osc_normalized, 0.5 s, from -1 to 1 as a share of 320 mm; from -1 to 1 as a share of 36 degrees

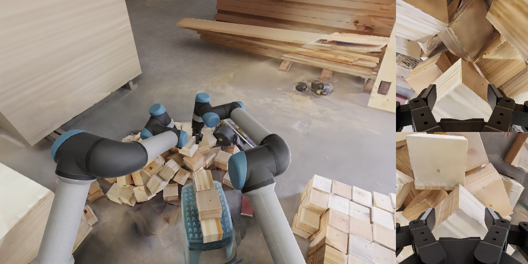R 779 37 319, -7 17 -98, -97 -24 2, 63. L 753 139 314, 6 -30 -95, 97 25 -2, 63. Camera -71 42 1226, 71 -2 -71, -5 -100 -2

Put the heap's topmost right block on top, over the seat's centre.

[-0.001, -0.002, -0.058, 0.000, 0.000, 0.000, -0.47, 0.000, -0.001, -0.059, 0.000, 0.000, 0.000, -0.47]
